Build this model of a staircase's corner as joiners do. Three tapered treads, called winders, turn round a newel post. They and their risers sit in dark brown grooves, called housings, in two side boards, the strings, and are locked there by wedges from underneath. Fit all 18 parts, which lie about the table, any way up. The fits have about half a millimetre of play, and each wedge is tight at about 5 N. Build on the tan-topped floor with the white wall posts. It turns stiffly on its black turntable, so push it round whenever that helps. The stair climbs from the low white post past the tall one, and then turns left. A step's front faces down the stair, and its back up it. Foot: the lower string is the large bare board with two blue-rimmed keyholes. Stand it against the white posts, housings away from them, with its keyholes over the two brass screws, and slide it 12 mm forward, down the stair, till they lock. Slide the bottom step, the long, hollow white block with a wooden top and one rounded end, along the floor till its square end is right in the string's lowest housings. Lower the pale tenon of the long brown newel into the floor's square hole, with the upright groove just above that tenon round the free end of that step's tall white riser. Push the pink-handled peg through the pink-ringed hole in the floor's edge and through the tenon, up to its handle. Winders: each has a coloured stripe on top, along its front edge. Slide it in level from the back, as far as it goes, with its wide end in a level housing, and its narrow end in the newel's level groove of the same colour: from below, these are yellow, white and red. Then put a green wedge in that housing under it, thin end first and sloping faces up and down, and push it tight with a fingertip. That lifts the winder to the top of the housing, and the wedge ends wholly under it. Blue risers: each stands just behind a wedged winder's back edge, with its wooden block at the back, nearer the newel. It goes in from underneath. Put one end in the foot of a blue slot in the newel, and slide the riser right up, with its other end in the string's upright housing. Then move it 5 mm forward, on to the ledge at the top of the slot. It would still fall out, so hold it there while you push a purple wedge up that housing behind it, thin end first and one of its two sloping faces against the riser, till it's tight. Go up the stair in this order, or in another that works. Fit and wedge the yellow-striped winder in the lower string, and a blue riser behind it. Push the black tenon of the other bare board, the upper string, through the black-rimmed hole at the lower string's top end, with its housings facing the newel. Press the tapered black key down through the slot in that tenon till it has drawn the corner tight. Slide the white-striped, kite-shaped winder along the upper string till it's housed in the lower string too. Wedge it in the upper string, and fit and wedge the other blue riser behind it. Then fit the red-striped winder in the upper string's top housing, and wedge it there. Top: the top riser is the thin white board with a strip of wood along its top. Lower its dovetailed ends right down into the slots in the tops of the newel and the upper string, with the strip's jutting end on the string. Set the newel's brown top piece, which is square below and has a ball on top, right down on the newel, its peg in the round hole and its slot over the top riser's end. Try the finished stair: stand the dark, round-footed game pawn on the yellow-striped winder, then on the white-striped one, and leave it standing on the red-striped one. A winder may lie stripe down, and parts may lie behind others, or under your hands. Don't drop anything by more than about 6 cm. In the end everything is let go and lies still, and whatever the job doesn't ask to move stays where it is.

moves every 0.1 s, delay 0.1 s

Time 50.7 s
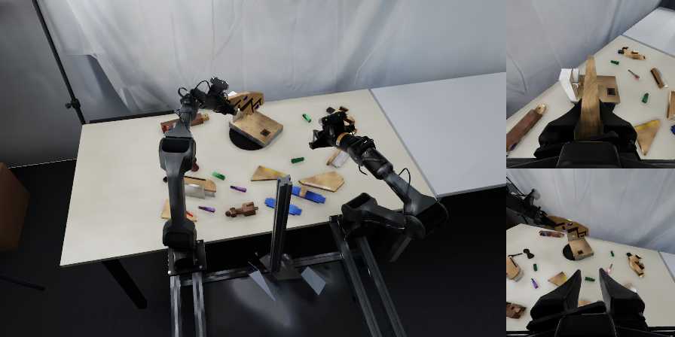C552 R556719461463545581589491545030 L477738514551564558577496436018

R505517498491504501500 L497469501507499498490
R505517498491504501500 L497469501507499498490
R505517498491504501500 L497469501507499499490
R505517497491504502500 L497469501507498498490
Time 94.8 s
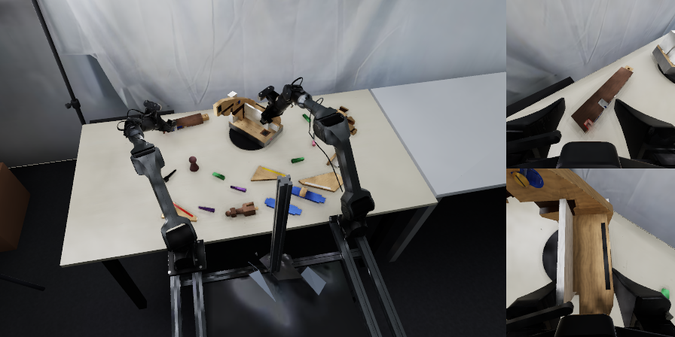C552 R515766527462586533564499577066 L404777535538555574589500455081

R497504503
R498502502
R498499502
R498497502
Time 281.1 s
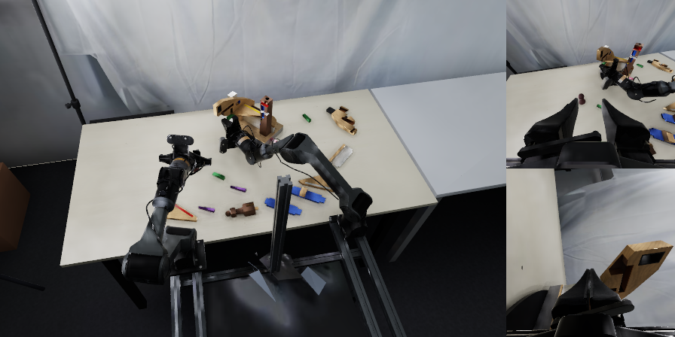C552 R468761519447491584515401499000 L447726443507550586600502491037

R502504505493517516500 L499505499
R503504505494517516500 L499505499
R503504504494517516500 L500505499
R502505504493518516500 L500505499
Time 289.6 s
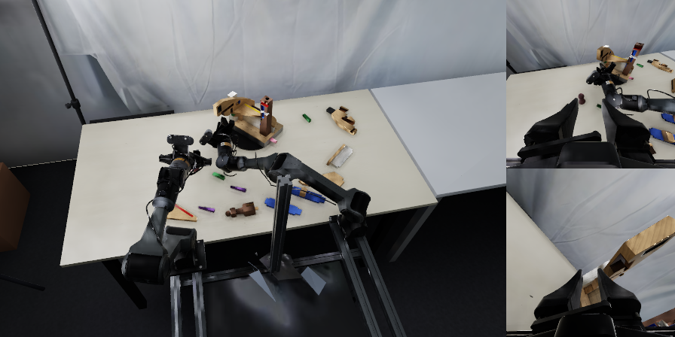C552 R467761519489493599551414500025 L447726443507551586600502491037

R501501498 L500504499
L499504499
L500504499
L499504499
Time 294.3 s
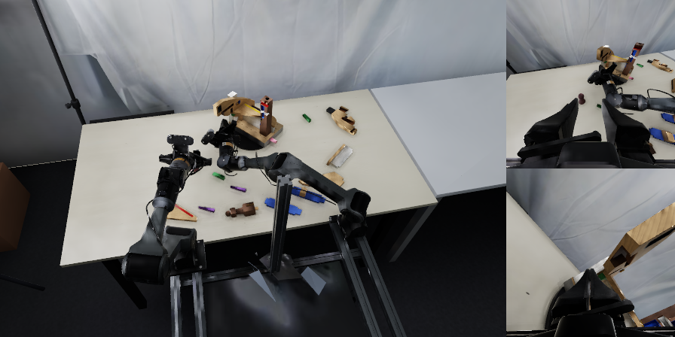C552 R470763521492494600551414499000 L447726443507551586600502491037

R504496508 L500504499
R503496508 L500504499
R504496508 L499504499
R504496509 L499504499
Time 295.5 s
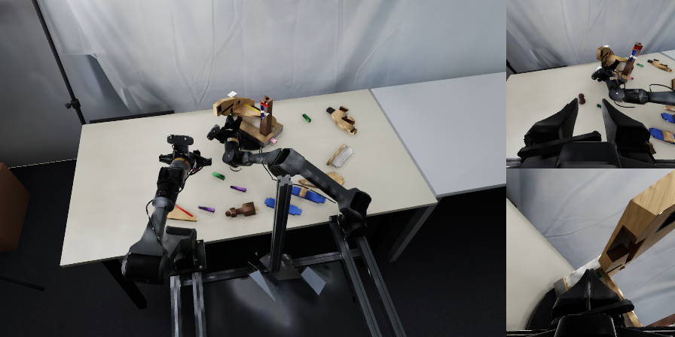C552 R475763527492493599552414498000 L447726443507551586600502491037

R506497507 L499504499
R506496507500500501500 L500504499
R507497507500501501500 L500504499
R509497509 L499504499
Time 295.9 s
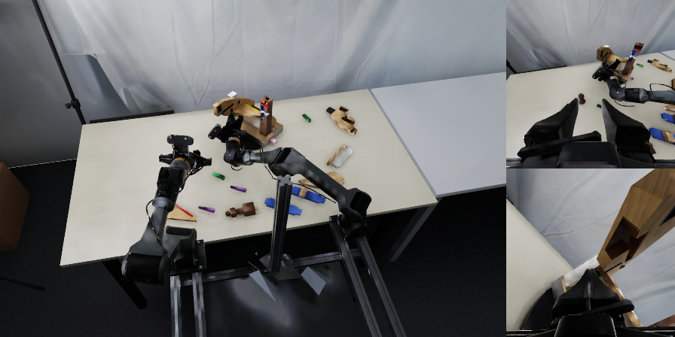C552 R476763527493494600552414498000 L447726443507551586600502491037

R511496510500502501500 L500504499
R514497511 L500504499
R515497513500503501500 L499504499
R518497514500504501500 L499504499
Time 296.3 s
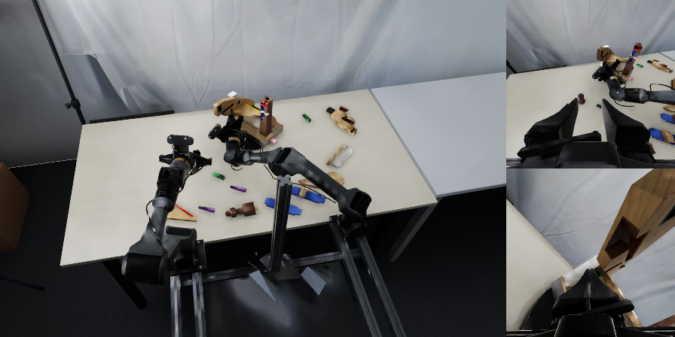C552 R476763528492494600552414498000 L447726443507551586600501491037

R520496515500505501500 L500504499
R522496517500506501500 L500504499
R525496518500506501500 L499504499
R527496519501507501500 L499504499
R529497521501508501500 L499504499
R532496522501508501500 L500504499
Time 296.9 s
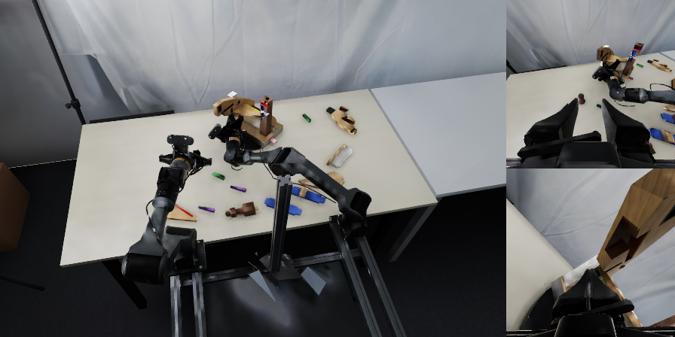C552 R476763528492494600552414498000 L447726443507551586600502491037

R534496523501509502500 L500504499
R536496525501510502500 L499504499
R539496526501510502500 L500504499
R500500500500500500500 L499504499
L499504499
R504500503 L500504499
R504499503 L500504499
R499500496 L499504499
R495500488 L500504499
R495501480497500503500 L500504499
R496502474494498505500 L499504499
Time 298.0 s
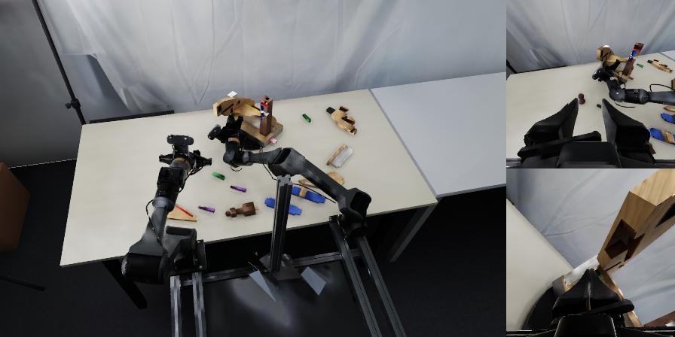C552 R475763526493494600552414498000 L447726443507551586600501491037

R507502473489497510500 L499504499
R517500474486496515500 L500504499
R523501475484495518500 L500504499
R523503475482495518500 L499504499
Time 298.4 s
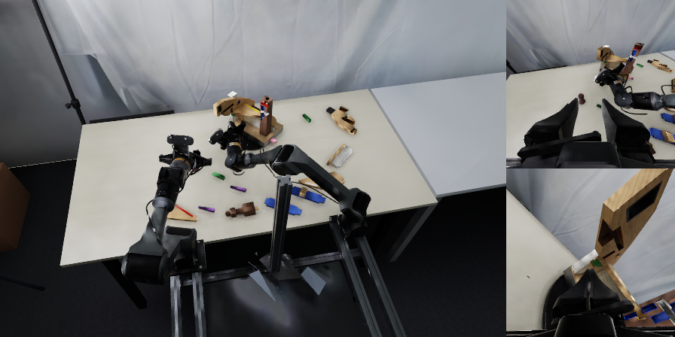C552 R479763516490506599561422511000 L447726443507551586600501491037

R522505474482494518500 L499504499
R521506473481494518500 L499504499
R521506473481494518500 L500504499
R521505473482493518500 L500504499
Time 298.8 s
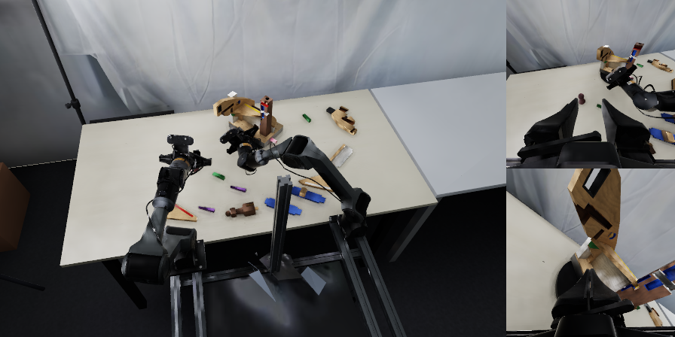C552 R487765507483524596574440529000 L447726443507551586600502491037

R522505474482493517500 L499504499
R523505475482494517500 L499504499
R524510481483494516500 L499504499
R525515487483494516500 L500504499
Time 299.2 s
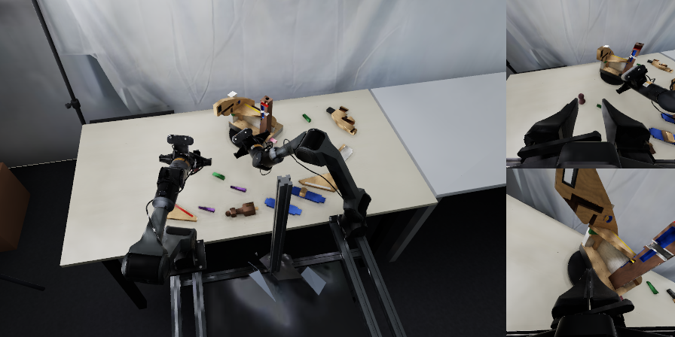C552 R494766499473536589581459541000 L447726443507551586600502491037

R525521494484495515500 L500504499
R525524497485495513500 L499504499
R525525499486495513500 L499504499
R525525499486495512500 L499504499
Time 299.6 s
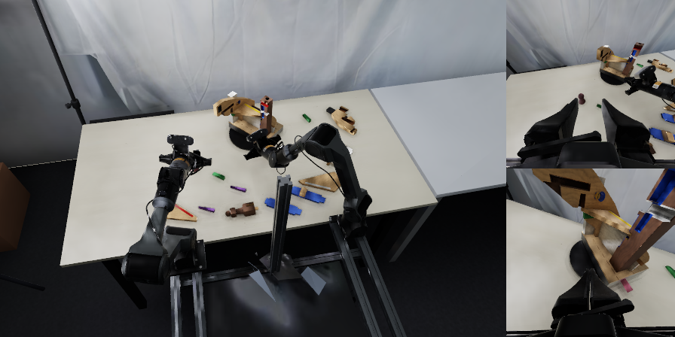C552 R502772497462545581584481550000 L447726443507551586600502491037

R516525504488495510500 L500504499
R508526508489496508500 L500504499
R501524514493497504500 L499504499
R496520520496499502500 L499504499
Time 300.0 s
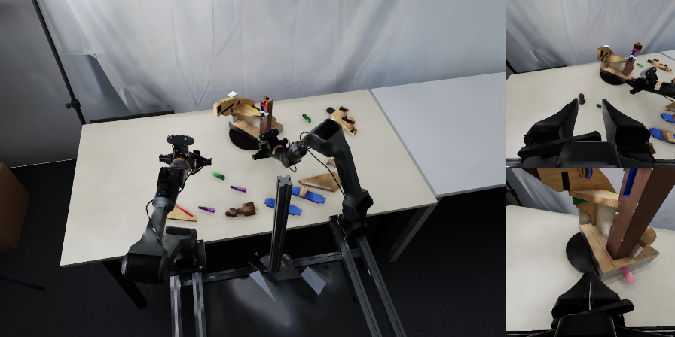C552 R507780500453550573584499555000 L447726443507551586600502491037

R501512520 L499504499
R509508518498502500500 L500504499
R519506516497505500500 L500504499
R524506516497508501500 L499504499
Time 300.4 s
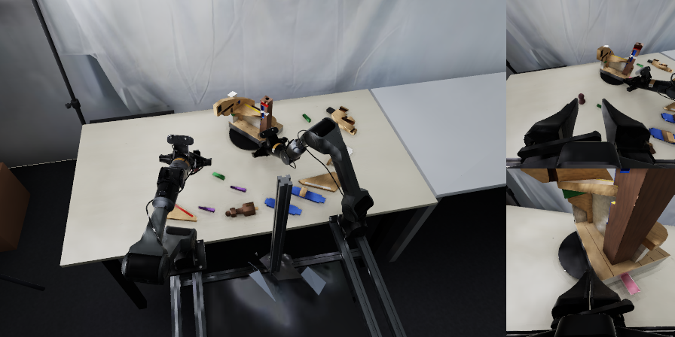C552 R507783505452550572583499556000 L447726443507551586600502491037

R529506518497511501500 L499504499
R534506521496513502500 L499504499
R534506521497513502500 L500504499
R534506521497513502500 L500504499
R535505522497513502500 L499504499
R536505523497513502500 L500504499
R539503526497513502500 L499504499
R542502529498513502500 L499504499
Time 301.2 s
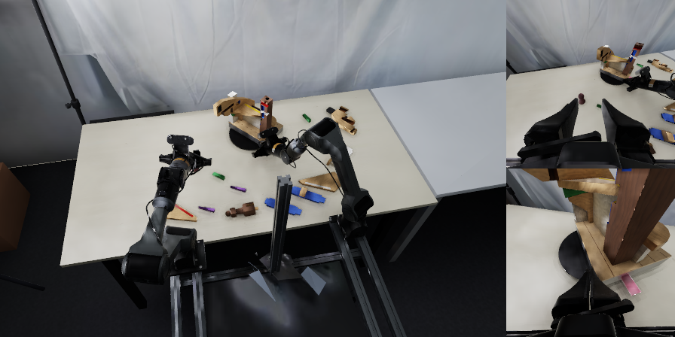C552 R507783505452550572583499556000 L447726443507551586600502491037

R545500532498513503500 L499504499
R548498535499514504500 L500504499
R550496539499515505500 L500504499
R551493542500516505500 L499504499
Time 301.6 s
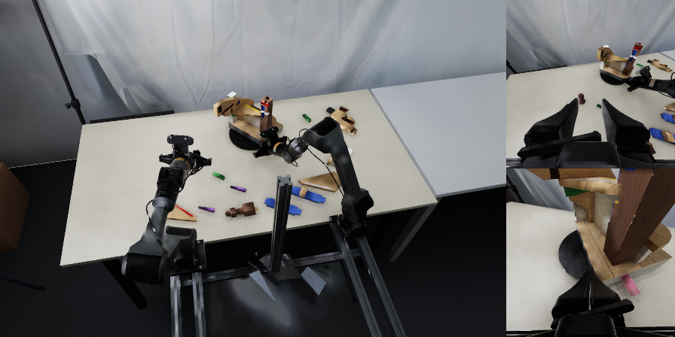C552 R507783506450550571581498559000 L447726443507551586600502491037

R552490546501516506500 L500504499
R552487550502515507500 L499504499
R549484553503515507500 L499504499
R546481554504514508500 L499504499
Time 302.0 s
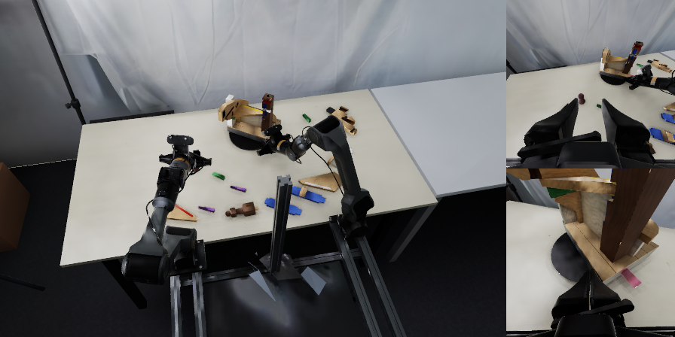C552 R512783510450550570580498560000 L447726443507551586600501491037

R541481549504514508500 L500504499
R535479547504513508500 L500504499
R530478543505511508500 L500504499
R527477540505510507500 L499504499
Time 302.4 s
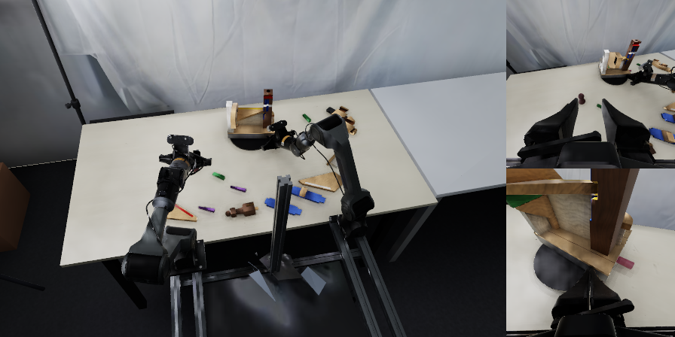C552 R517783516451550572583499556000 L447726443507551586600502491037

R524476537506509507500 L499504499
R522476536506508507500 L499504499
R519475535506507507500 L500504499
R518474534506506506500 L500504499
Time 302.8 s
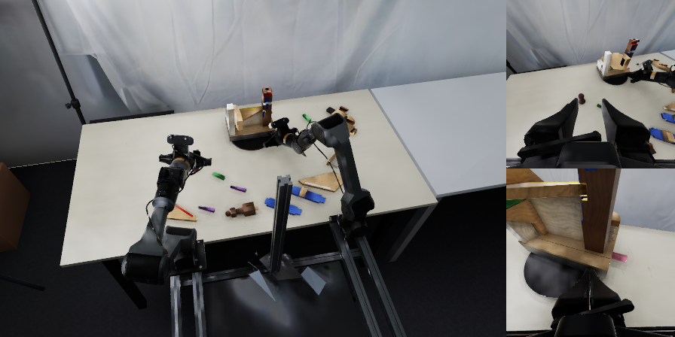C552 R519783520451549572583499556000 L447726443507551586600502491037

R517474532506507506500 L500504499
R515474529506507506500 L499504499
R514475526506506507500 L499504499
R512475524506506507500 L500504499
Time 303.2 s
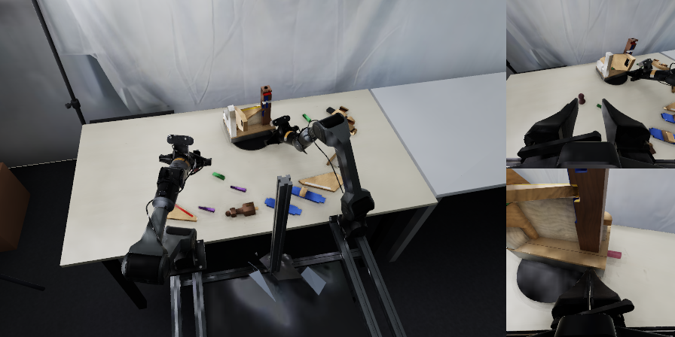C552 R520783522452549573583500555000 L447726443507551586600502491037

R511475523507506506500 L500504499
R510475523507505506500 L499504499
R510476522507505506500 L499504499
R510475522507505506500 L499504499
